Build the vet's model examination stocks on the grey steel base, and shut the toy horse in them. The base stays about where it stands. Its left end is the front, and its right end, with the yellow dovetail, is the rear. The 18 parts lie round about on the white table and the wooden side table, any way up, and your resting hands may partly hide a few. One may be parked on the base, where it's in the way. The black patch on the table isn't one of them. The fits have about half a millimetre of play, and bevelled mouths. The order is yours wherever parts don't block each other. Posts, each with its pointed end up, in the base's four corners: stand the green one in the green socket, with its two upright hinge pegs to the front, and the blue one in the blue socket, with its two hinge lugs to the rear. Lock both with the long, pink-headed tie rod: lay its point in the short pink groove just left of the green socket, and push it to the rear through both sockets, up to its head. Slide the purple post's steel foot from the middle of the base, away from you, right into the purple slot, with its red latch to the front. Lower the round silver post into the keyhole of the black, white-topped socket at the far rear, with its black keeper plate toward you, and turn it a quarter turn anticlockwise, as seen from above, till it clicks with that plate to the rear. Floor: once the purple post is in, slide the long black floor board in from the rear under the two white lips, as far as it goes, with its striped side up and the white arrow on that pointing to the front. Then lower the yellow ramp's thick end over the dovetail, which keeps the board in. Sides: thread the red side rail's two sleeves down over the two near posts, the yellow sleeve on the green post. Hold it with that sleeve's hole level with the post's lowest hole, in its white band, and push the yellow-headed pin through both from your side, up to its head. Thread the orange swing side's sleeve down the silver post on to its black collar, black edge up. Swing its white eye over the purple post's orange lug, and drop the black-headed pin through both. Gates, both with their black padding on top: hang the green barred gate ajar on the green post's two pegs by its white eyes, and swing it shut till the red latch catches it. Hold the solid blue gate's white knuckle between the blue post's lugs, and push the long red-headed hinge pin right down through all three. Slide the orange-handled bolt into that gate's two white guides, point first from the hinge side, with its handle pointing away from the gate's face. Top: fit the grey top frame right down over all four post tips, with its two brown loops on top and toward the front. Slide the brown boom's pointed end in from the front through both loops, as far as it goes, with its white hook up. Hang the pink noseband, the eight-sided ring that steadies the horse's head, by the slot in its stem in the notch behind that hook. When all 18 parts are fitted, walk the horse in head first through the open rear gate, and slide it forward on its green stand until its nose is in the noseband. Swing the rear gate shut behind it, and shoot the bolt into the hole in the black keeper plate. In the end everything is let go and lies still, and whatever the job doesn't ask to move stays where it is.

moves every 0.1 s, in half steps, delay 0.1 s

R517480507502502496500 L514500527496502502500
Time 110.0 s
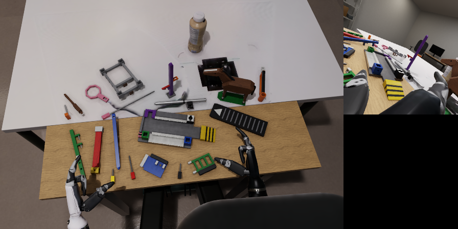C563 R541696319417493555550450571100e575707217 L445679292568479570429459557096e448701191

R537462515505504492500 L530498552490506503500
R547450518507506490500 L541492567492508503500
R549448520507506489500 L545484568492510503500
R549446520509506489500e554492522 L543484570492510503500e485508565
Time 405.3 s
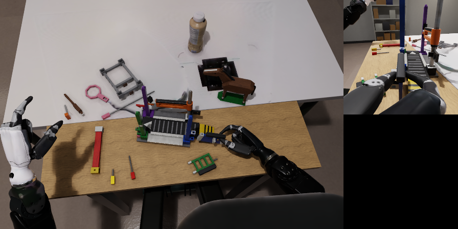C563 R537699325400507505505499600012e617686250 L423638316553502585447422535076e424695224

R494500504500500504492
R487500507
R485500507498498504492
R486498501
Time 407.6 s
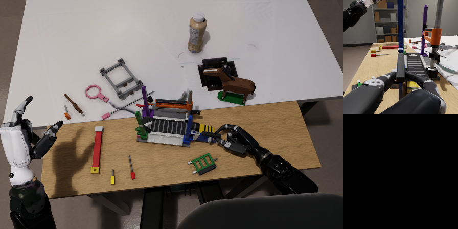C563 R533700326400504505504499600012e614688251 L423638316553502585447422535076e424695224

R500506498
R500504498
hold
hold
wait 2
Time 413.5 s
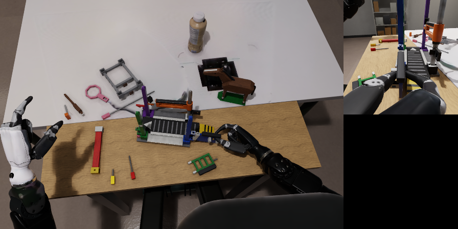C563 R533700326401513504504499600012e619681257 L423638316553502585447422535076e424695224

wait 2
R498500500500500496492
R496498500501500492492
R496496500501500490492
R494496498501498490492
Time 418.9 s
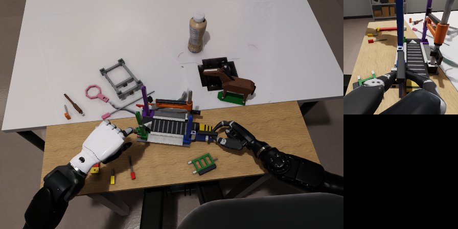C563 R530697326406533505505500600012e622669268 L472678313551578537550438560031e406679233

L509542487499516534500
L507540487501516534500
L507542483499518534500e476456526
L503536482501518532500e472448528
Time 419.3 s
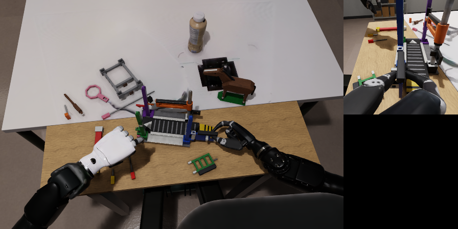C563 R530697326406533505505500600012e622669268 L473687310535588532570452554031e401672237

L495532486505516535500
L495530484505518533500
L496534480501518532500e484458525
L490540475499518532500e480452525
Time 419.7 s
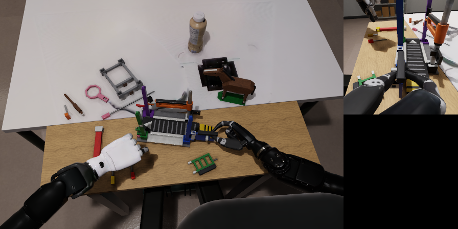C563 R530697326406533505505500600012e622669268 L473694306519593531584469543031e398665241

L484540475501518534500
L482540473499516532500
L484538471498514526500
L486530475496512520500e489462515
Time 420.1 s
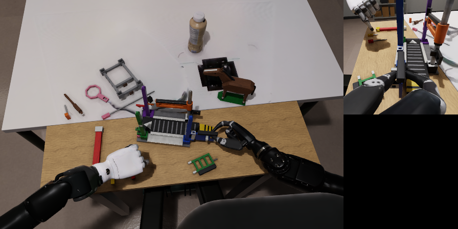C563 R530697326406533505505500600012e622669268 L470702300503596529593487534031e396659244

L488524477497508516500e486458519
L487516487499506514500
L491512489499506510500
L493512489499506508500
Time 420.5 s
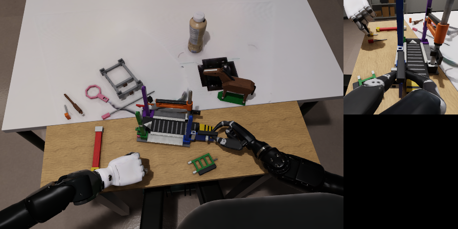C563 R530697326406533505505500600012e622669268 L469705298498596527595494531031e395655246

L493512489499504508500e495468518
L493510489499504508500e494462522
L490504493501504508500
L492504495501504508500
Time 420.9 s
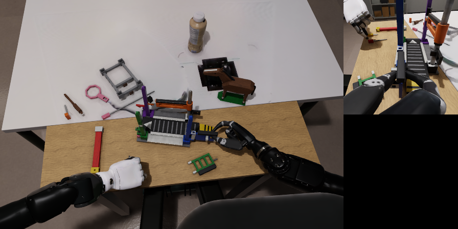C563 R530697326406533505505500600012e622669268 L467708295493596527596499528031e394651248

L496506496
Le499482514
Le499482512
L498496502
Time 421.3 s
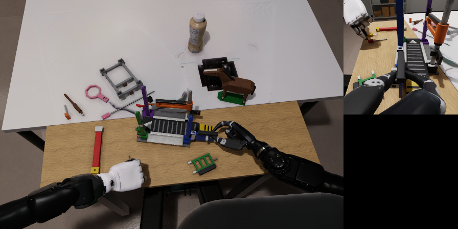C563 R530697326406533505505500600012e622669268 L467709294491596526596502527031e394650249

L500496504
hold
hold
L500504502
L500510504
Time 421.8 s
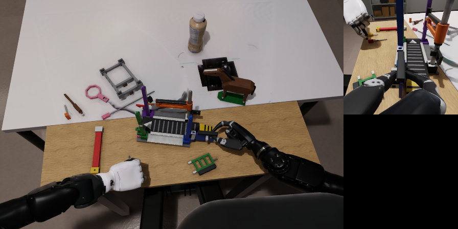C563 R530697326406533505505500600012e622669268 L467708295491596527596501527031e394649250

L500516504
L500516504e505492514
L502516502498498500500e505492516
L502514506
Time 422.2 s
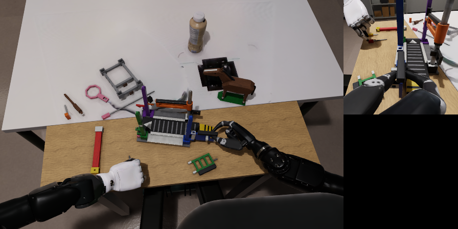C563 R530697326406533505505500600012e622669268 L466711295491596527596501528031e394649251

L503514508
L504514504
L502510502
L502506500
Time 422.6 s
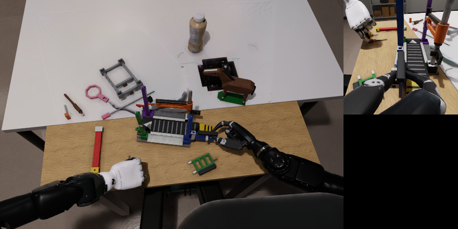C563 R530698326406533504505500600012e622669268 L467713296491596527596501528031e395649252

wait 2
L500504500
L500506500
L500508498
L500508498
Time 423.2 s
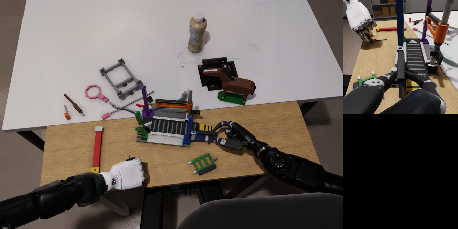C563 R530698326406533504505500600012e622669268 L467714296491596527596502528031e395649252

L500506500
L500506500e501490510
L500506500e503490512
L500504502
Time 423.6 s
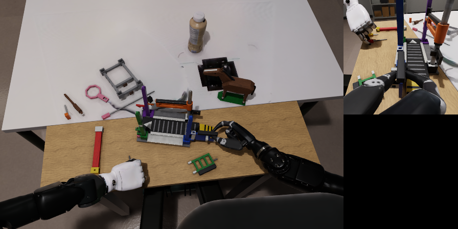C563 R530698326406533504505500600012e622669268 L467715296491596526596501528031e396649253

L500500500
hold
hold
hold
L500504502500500500471
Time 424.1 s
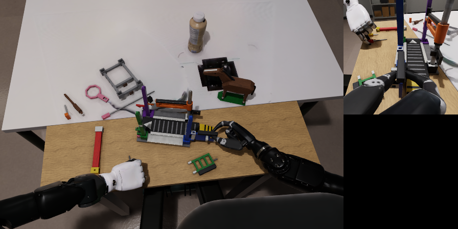C563 R530698326406533504505500600012e622669268 L467715296491596527596501528031e396649253

L498508504500498500471
L500506504500498500494
L498504502500500500494
L498484500500500500494
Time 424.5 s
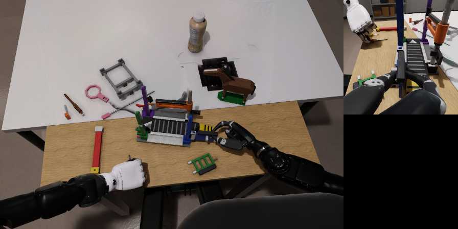C563 R530698326406533504505500600012e622669268 L467715297491596527596501528010e396648254

L498464500
L500448502
L496444506
L496464506
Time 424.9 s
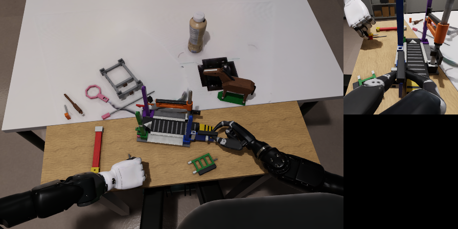C563 R530698326406533504505500600012e622669268 L468708296492596526596500529010e395646254

L496484504
L498496500
hold
hold
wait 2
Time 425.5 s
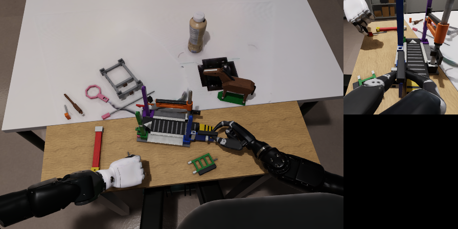C563 R530698326406533504505500600012e622669268 L467706297492596527596500528010e394644254

hold
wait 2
L529472484495498486493
L561446469490496471493
L571434467489494467493
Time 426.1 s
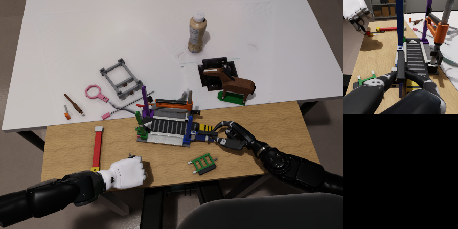C563 R530698326406533504505500600012e622669268 L474700292503598521595491531010e394643254

L567434469487494467493
L560438475486492469493
L556442478486490469493
L553448486484486471493
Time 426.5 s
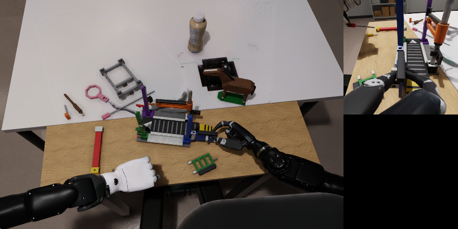C563 R530698326406533504505500600012e622669268 L485688287522597511588475540010e395644254

L549454490480486470493
L544462501480484472493e514538503
L537468513482480477493e518546503
L535474515478480476493
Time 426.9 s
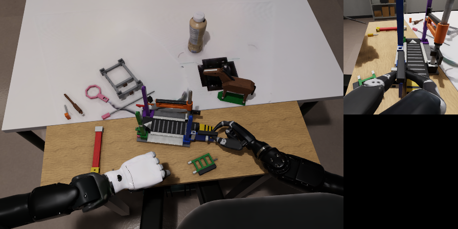C563 R530698326406533504505500600012e622669268 L492681288537593503579467552010e397648256

L537474515476484474493
L535472519478484476493
L534468521478486476493
L537464519476488474493e529544510
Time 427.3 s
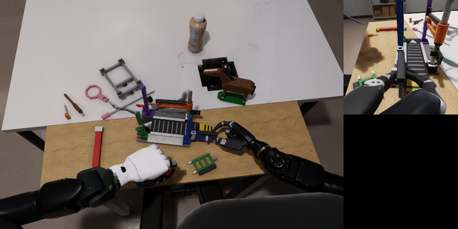C563 R530698326406533504505500600012e622669268 L499674290554584489566466567010e401655258

L536460523476488474493e533548513
L534460523474488474493
L532458525474488476493
L530454530476486476493
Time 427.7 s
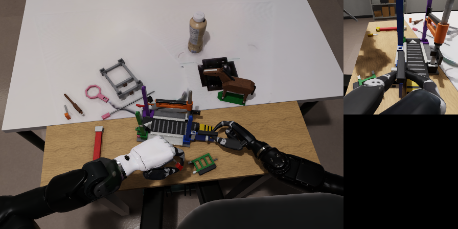C563 R530698326406533504505500600012e622669268 L505666294568570478555470578010e405655263

L532452533476486476493
L527454542477482480493
L512464555483480491493
L515468563483480487493
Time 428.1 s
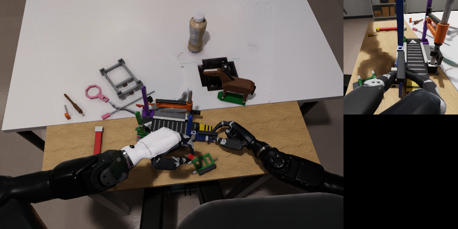C563 R530698326406534504505500600012e622669268 L510658301581553476541478589010e408647271

L519482564481480484493
L525500568479480484493e532500531
L525512570477480484493e536508529
L517512543487488491493
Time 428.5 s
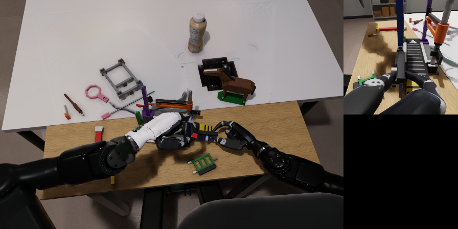C563 R530698326406534504505500600012e622669268 L513658314589540480526488596010e412645275

L515524537489490491493
L515536545485488487493e525516516
L514544547483486487493e527512516
L509546533487490493493
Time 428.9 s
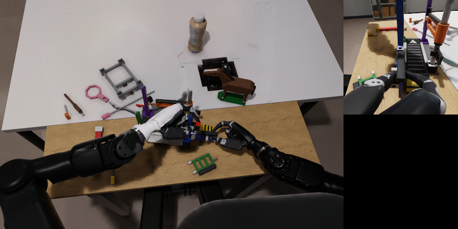C563 R530698326406534504505500600012e622669268 L516663322594531484518496598010e416648278

L506538523492492495493
L505536516492494495493
L503532512492496497493e511496509
L503526510494496498493e509486513
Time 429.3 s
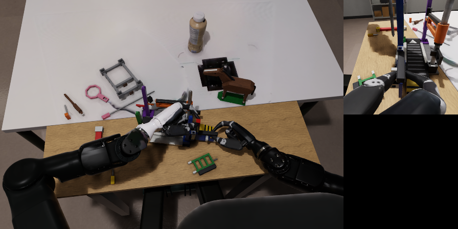C563 R530698326406533504505500600012e622669268 L516669325595527486515501599010e418649279

L501520510
L503516510498498500493
L503516508496496500493
L504516506496496498493
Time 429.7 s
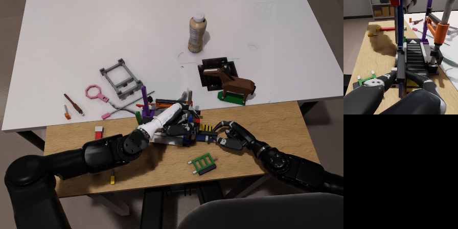C563 R530698326406533504505500600012e622669268 L516671326596526487513502599010e419648280

L502518506e508496507
L502514504e506492506
L502506502
hold
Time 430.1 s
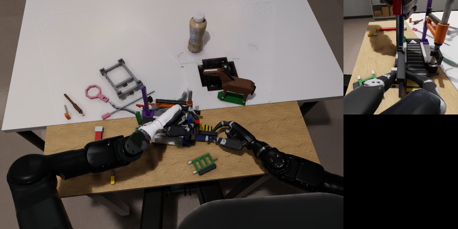C563 R530698326406533504505500600012e622669268 L516673327596526488512503599010e420648281

hold
hold
hold
L500498504498500502493
L495494508496500506493
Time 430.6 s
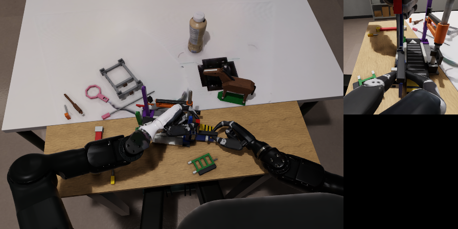C563 R530698326406533504505500600012e622669268 L517673327596525487512504599010e420648281

L495494508498500506493
L496500504
L496510502e502488504
L496514502e502490504
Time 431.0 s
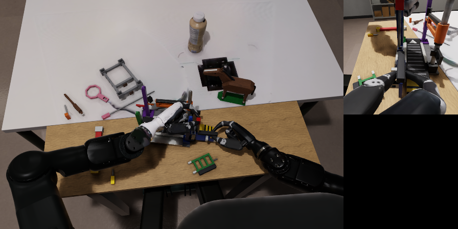C563 R530698326406533504505500600012e622669268 L517674327595527486513505599010e421646282

L496514502
L498506502
L498504502
hold
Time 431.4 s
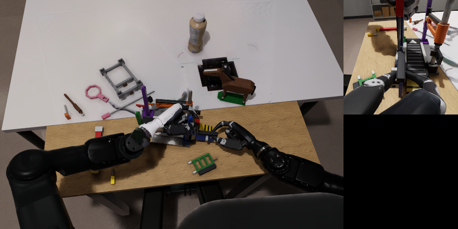C563 R530698326406533504505500600012e622669268 L516674328595527487512505599010e421644282

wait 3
L496496502502500506493
L496490502503500512493
L496484502503500516493
L496484502503500510493
L498496502e503468510
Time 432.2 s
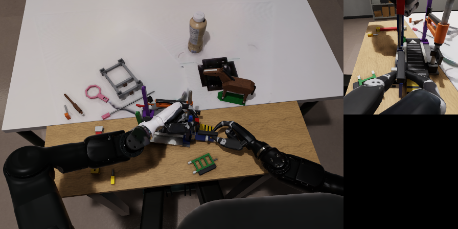C563 R530698326406533504505500600012e622669268 L516672328593535487512504599010e421641284

L496508502e505476508
L498512500
L500508502
L500506500
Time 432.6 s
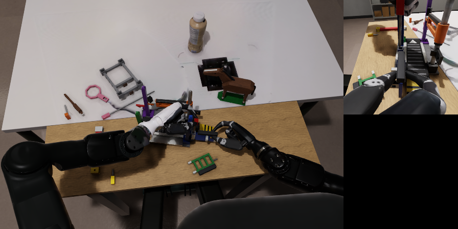C563 R530698326406534504505500600012e622669268 L515674328593536488512504599010e421638284

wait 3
L502502500498500500493
L504504502496498500493
L504506500
L504508500
